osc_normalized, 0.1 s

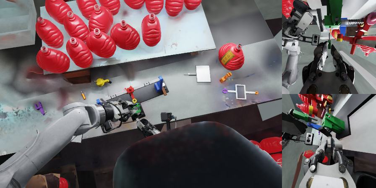R 355 -9 52, 82 54 -21, 10 -49 -87, 11. L 405 -3 149, 9 -86 -50, 100 9 2, 8. Camera 163 35 1042, 31 -8 -95, -26 -97 0

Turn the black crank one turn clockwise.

[0.000, 0.000, 0.000, 0.000, -0.004, -0.003, 1.00, 0.000, 0.000, 0.000, 0.000, 0.000, 0.000, 1.00]
